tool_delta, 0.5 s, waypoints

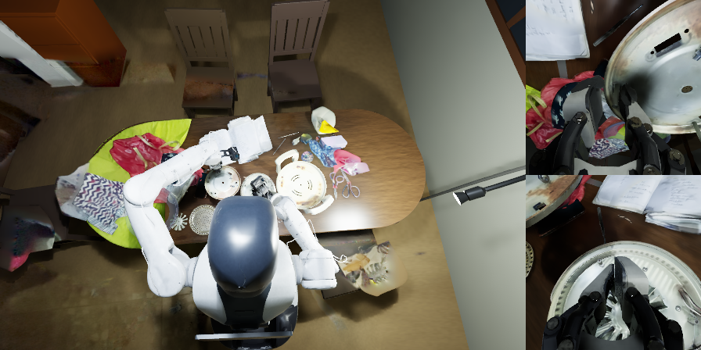R -47 1206 342, -69 40 60, 69 15 70, 0. L -222 1135 413, -3 100 7, 32 8 -94, 16. Camera 1324, 1 95 31, 100 -1 0

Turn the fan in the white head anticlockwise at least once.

R479476470500500501500 L501500500501499500484
